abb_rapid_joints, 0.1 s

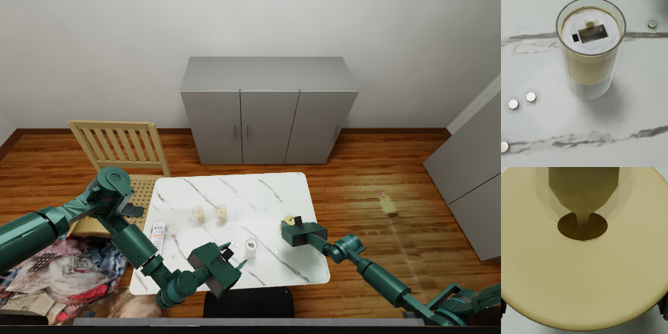R joints -98 87 77 -67 -2 14 22, 423 -175 68, 63 31 -71, 23 -95 -21, 49. L joints 29 96 -146 94 -6 -71 73, 266 50 167, 51 -49 -70, -70 -71 -1, 80. Torso joints 140. Base. Camera 60 0 984, 59 0 -81, 0 -100 1
T_ROB_R: MoveAbsJ [-97.9,87.4,76.8,-67.5,-2.3,14.2,22.3], vmax, fine, tool0;
T_ROB_R: g_MoveTo 49.2;
T_ROB_L: MoveAbsJ [28.9,95.8,-145.5,93.8,-6.4,-70.8,73.1], vmax, fine, tool0;
T_ROB_L: g_MoveTo 79.7;
Set_torso [140.0];
Set_base [0.0,0.0,0.0];

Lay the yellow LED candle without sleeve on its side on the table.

T_ROB_R: MoveAbsJ [-96.9,83.2,72.7,-68.3,7.4,14.6,26.4], vmax, fine, tool0;
T_ROB_R: g_MoveTo 8.2;
Set_base [0.0,-0.1,0.0];
